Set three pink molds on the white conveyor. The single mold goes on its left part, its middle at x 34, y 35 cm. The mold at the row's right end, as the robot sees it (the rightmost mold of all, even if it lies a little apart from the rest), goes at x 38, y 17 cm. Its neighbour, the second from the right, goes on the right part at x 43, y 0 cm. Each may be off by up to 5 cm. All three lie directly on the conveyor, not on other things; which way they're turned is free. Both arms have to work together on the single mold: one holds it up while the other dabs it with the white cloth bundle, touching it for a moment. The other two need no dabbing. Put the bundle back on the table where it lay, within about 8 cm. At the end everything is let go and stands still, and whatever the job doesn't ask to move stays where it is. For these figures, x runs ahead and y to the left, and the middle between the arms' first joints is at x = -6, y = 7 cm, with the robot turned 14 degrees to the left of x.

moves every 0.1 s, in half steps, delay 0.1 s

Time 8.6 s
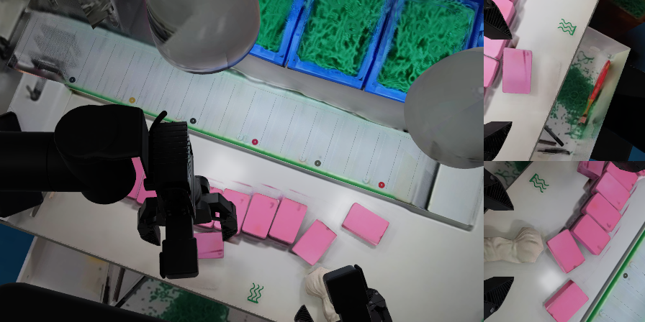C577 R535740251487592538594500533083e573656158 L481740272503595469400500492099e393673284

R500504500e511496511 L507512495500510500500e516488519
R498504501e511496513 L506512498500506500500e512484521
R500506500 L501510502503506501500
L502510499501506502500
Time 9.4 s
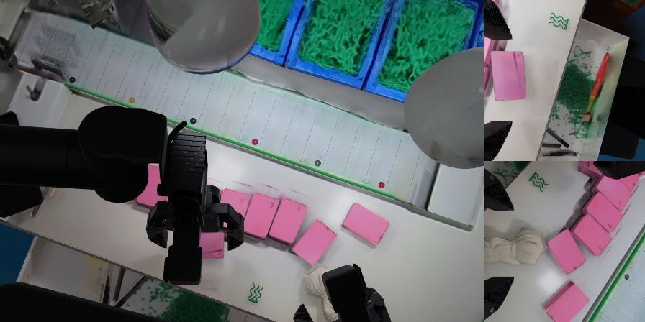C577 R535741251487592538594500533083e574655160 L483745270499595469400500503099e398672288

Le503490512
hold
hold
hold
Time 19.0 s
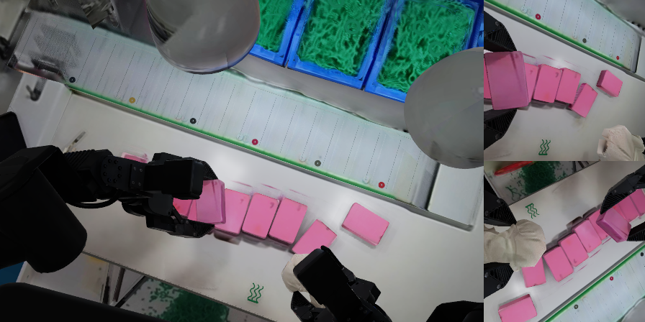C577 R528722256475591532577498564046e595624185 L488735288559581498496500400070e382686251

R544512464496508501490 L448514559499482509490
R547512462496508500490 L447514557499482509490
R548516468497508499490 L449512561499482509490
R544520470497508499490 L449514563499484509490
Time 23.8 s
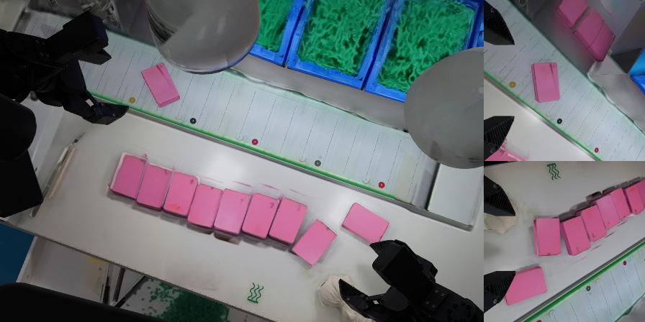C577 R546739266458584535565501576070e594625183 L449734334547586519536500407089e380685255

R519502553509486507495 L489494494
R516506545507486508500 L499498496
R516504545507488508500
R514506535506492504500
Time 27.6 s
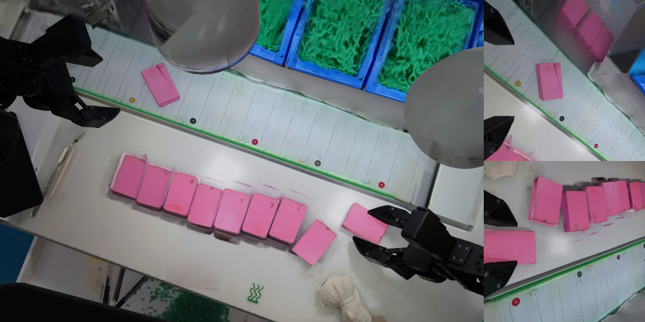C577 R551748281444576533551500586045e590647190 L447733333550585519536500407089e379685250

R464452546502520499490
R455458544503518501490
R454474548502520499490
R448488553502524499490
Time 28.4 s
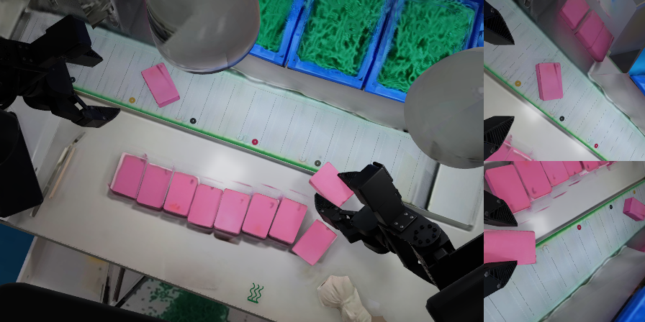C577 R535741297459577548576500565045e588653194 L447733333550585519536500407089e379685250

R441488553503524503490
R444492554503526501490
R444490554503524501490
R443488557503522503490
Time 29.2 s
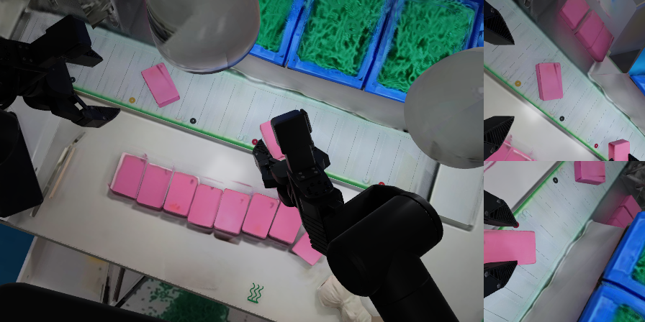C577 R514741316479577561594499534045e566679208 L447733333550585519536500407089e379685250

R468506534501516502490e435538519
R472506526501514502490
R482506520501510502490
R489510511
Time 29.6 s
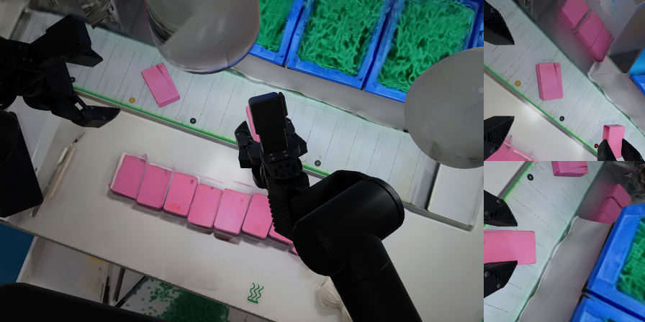C577 R508742323485576563597499524045e555685212 L447733333550585519536500407089e379685250

R496514506
R497516503
R495512504500502500490
R497510503
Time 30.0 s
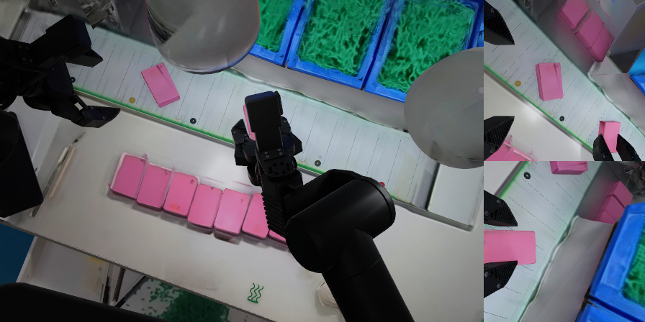C577 R507744324486576563598499522045e553686213 L447733333550585519536500407089e379685250

R497510503
R499510503
R496506501500500500519
R498504501500502500519
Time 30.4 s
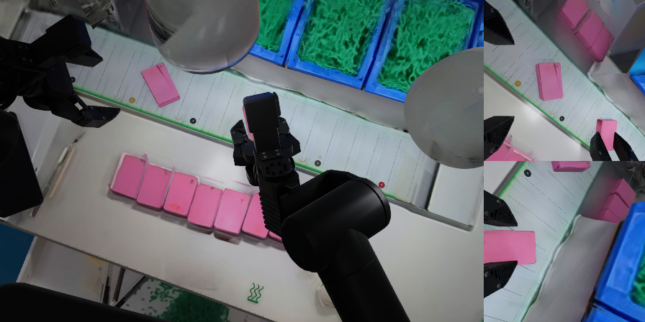C577 R506747324487576563598499522045e552687213 L447733333550585519536500407089e379685250

R499502503501502502517
R501502502501500502507
hold
hold
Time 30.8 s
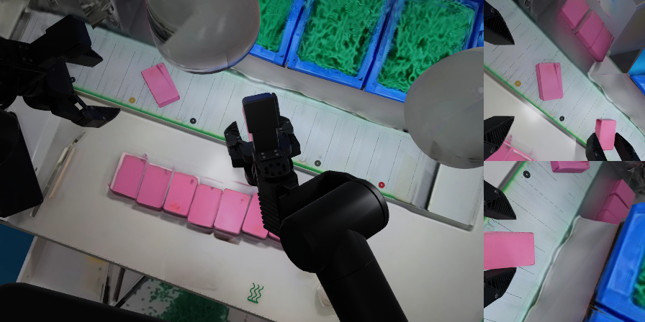C577 R506747324487576564598500521062e552687213 L447733333550585519536500407089e379685250

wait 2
R502478495
R504454488
R515450468500490500505
R525462449500482500505
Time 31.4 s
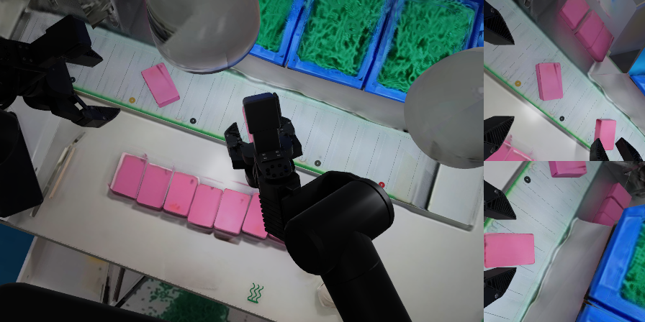C577 R506742322485576563597500523063e554686211 L447733333550585519536500407089e379685250

R533474448501484497500
R531488443501482497508
R531500436500476500507
R536508432499476498505
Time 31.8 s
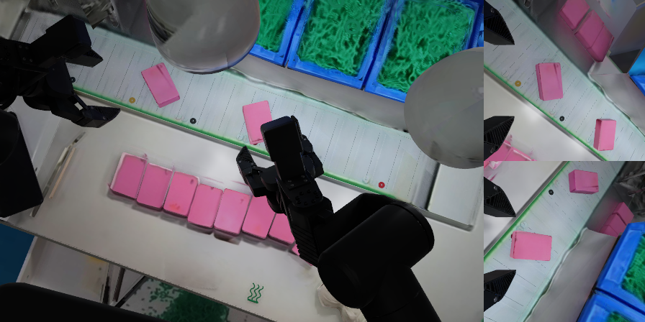C577 R510737313478576562594500534068e565681205 L447733333550585519536500407089e379685250

R535508430499476498508
R532510427497474499507
R533510431497474499505e547438449
R533510431499476498508e539438452
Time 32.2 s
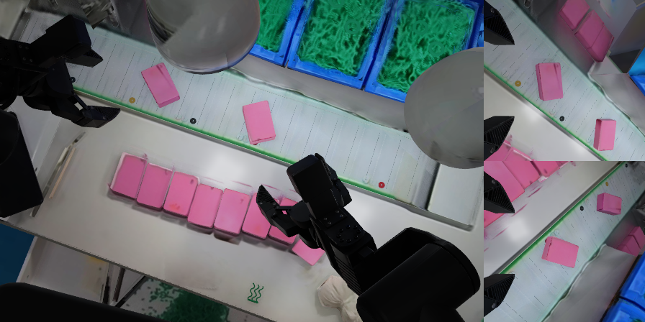C577 R518738298465576555585500553078e579666193 L447733333550585519536500407089e379685250

R533508431499476498506
R532510429497476499505
R529512437497478499507
R526518445497482499506
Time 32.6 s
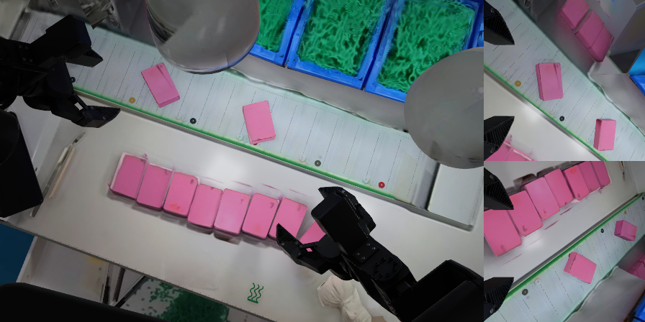C577 R523738287457575550575499566084e586654186 L447733333550585519536500407089e379685250

R521516455499488498505
R518512463497490499500
R512510470497490499500
R511506483
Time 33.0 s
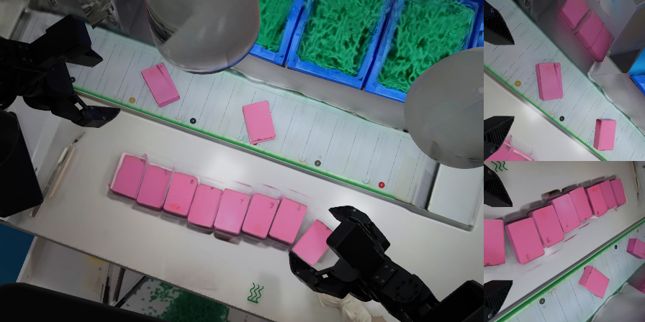C577 R527741278452576544567499574090e590646183 L447733333550585519536500407089e379685250

R506512487
R503514490498498501500
R501514491
R500512494500498500500
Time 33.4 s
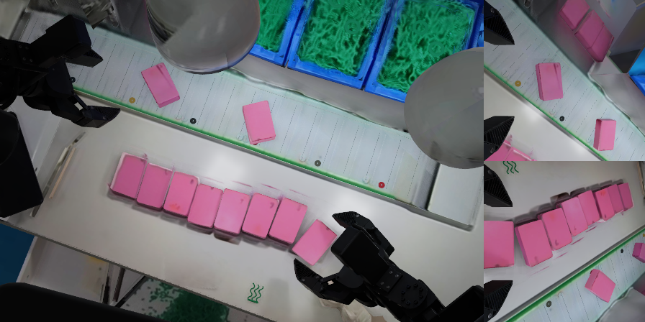C577 R529743275452576543566499575090e590645183 L447733333550585519536500407089e379685250

R500512494
R499512492
R500510494498498501500
R500506496
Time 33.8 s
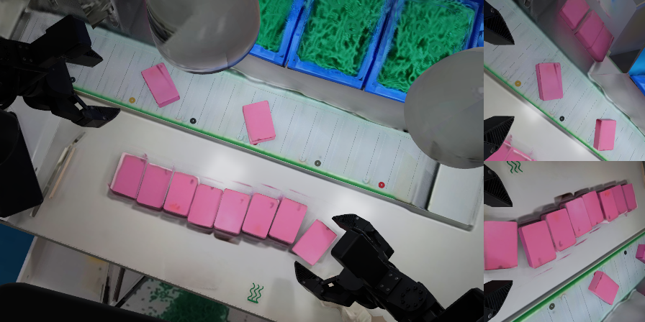C577 R529745275451576542565499576090e590645182 L447733333550585519536500407089e379685250

hold
hold
hold
R499504503503498501495
R499510503502498499495
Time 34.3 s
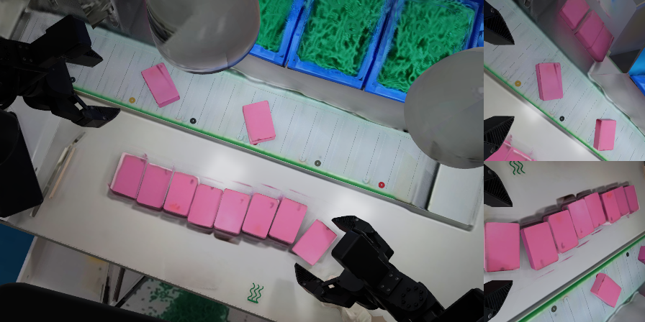C577 R529745274451577542564500576090e589646182 L447733333550585519536500407089e379685250

R499518498
R497518499
R500516500
R500514500
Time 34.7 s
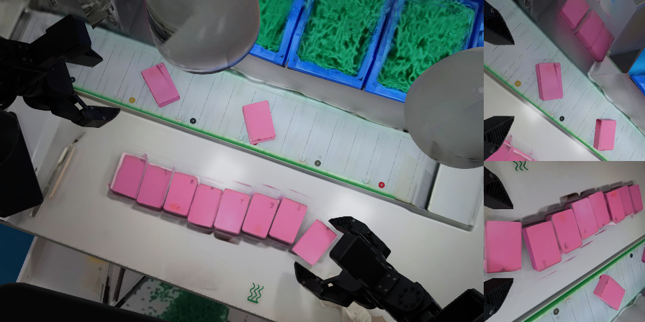C577 R529748274451577542564499577086e588648182 L447733333550585519536500407089e379685250

R500512500
R498512501
R498508501
R500506500
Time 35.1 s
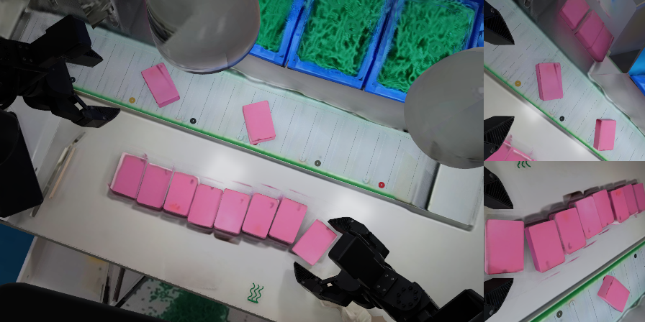C577 R529751274451576542564499577086e588650182 L447733333550585519536500407089e379685250

R500506500
R500504500499500503460
R498498501499498503460
R501498502500500500460
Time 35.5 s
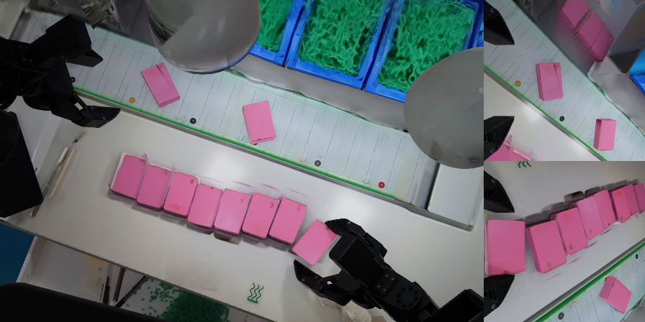C577 R529752274450576541563500577073e587651182 L447733333550585519536500407089e379685250

R501498502502500499460
R500498500500500500460
R499500498500500500460
hold
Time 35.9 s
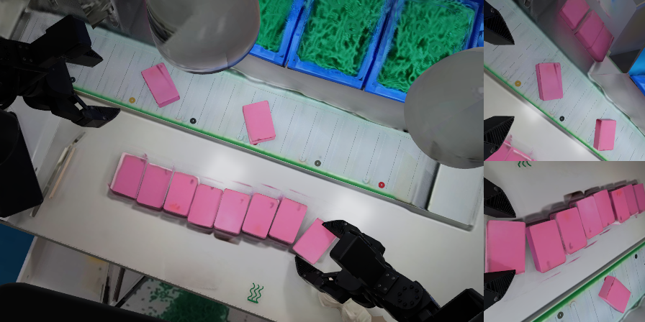C577 R529752274450576541563499577067e587650183 L447733333550585519536500407089e379685250

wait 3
R501474502
R501450504
R520440540502514499490
R535442568501526497490
R538462580502528499490
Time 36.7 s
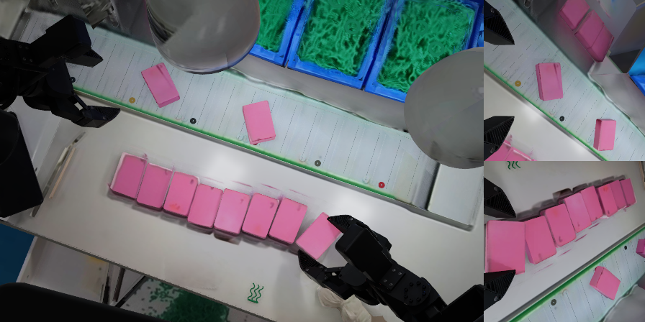C577 R531744278453577544569501573067e589647183 L447733333550585519536500407089e379685250

R535482579504526499490
R533498573502526499490
R534496575503526501490e476556516
R536494576503528501490e473556519
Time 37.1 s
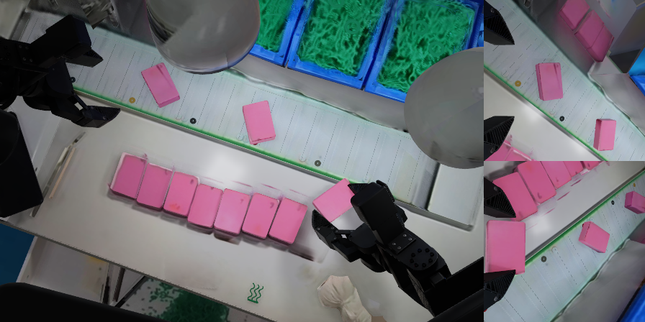C577 R538741292463577552581500558067e587653187 L447733333550585519536500407089e379685250

R535494572502528499490
R531500567502524499490
R526504561503520501490
R521506548501516502490
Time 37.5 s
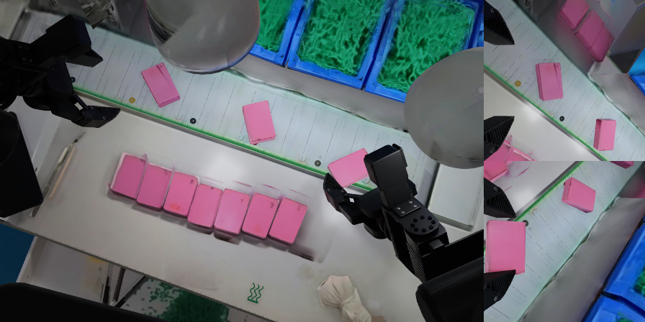C577 R544742305473576559590499543067e582662191 L447733333550585519536500407089e379685250

R517504538500514500490
R515502533502512499490
R508508520501506502490
R506512510
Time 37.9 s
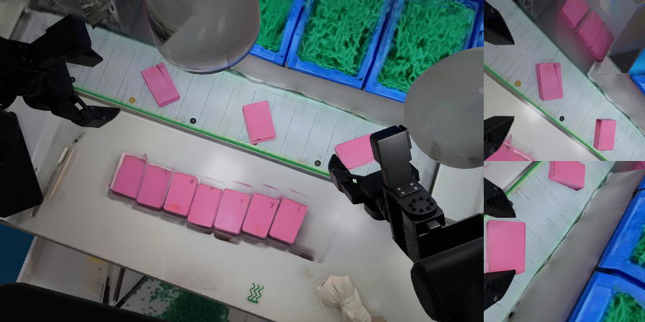C577 R547743311478576561594499535067e579667195 L447733333550585519536500407089e379685250

R503512507
R500512504500502500490e489514500
R500510504e489512500
R501512502
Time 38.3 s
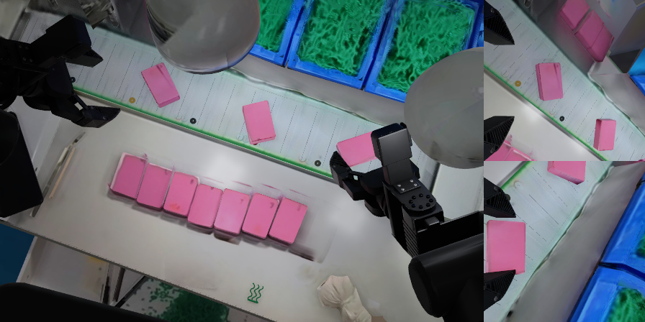C577 R548746313479576561594499534067e578669196 L447733333550585519536500407089e379685250

R503512501
R498510501500500500519
R498506501500500500519
R498504501500500500517
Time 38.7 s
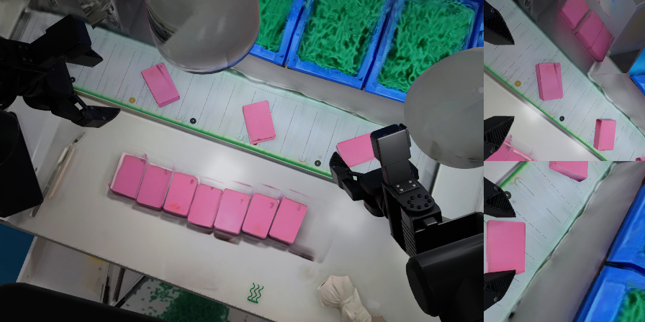C577 R548747313479576561594499533073e577670196 L447733333550585519536500407089e379685250

R500504500500500500508
hold
hold
hold
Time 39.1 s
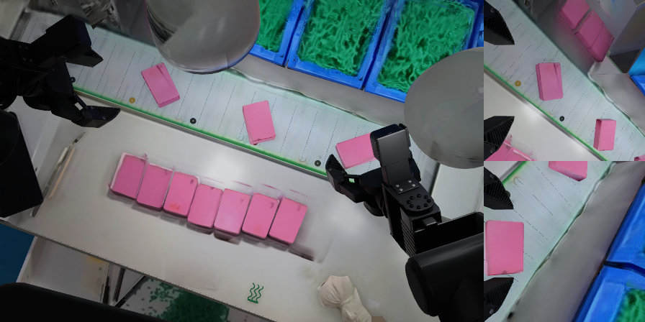C577 R548748313479576562594499533085e577669196 L447733333550585519536500407089e379685250

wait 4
R502478493
R503456486
R518436465
R528432440
R526456447
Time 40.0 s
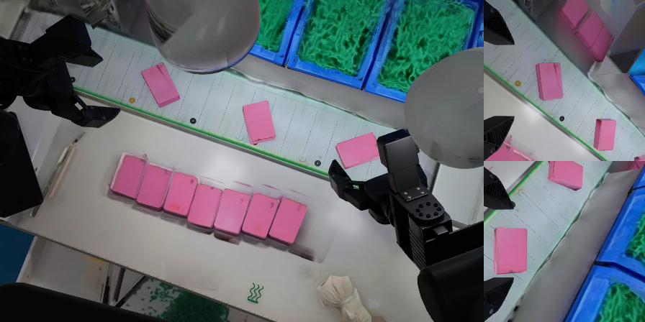C577 R549739308478576561594500533085e580665192 L447733333550585519536500407089e379685250

R516478470
R508490482
R508490488
R506490489
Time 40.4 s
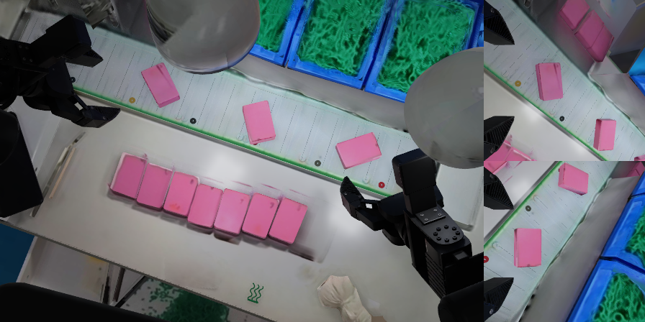C577 R552735301479576561594499533085e584658185 L447733333550585519536500407089e379685250

R505490491
R506492493e500498489
R506492493e498498490
R503492492
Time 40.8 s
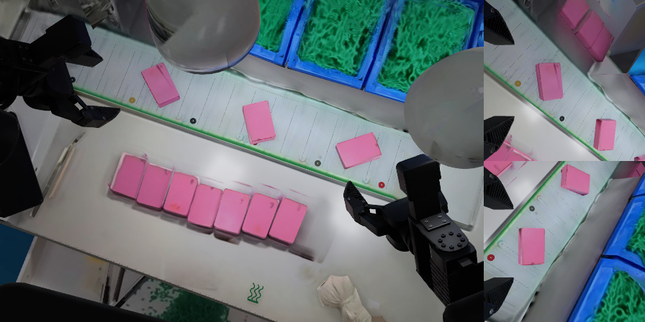C577 R553733299479576561594499533085e585656184 L447733333550585519536500407089e379685250

R500494496
R500496500
R501496502
R501496502
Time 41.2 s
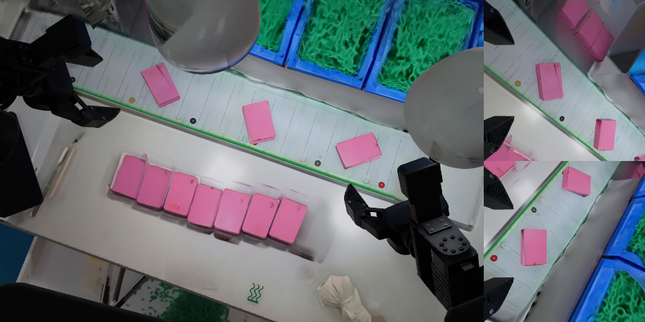C577 R553733298479576561594499533085e585655182 L447733333550585519536500407089e379685250

R501496502
hold
hold
hold
hold
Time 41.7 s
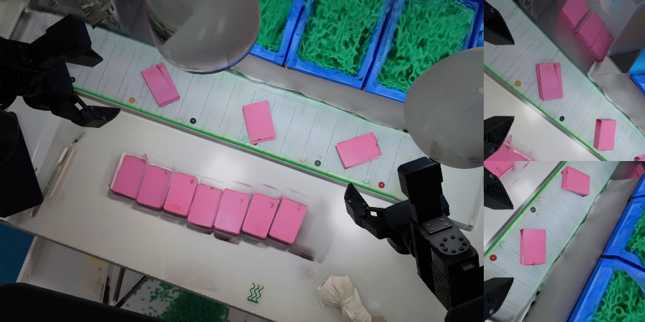C577 R553732298479576561594499533085e585655182 L447733333550585519536500407089e379685250

hold
hold
hold
hold
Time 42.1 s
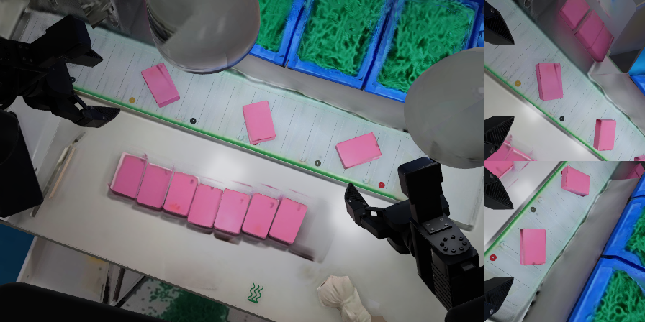C577 R553732298479576561594499533085e585655182 L447733333550585519536500407089e379685250

hold
hold
hold
hold
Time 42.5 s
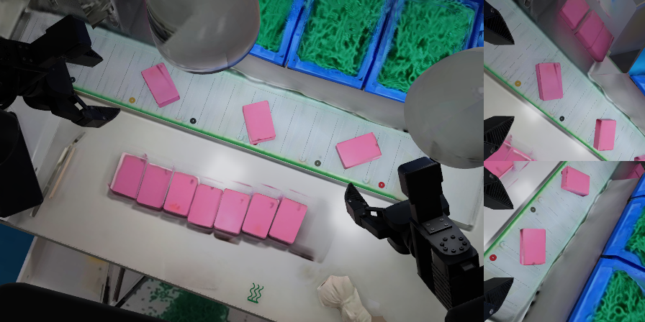C577 R553732298479576561594499533085e585655182 L447733333550585519536500407089e379685250

done
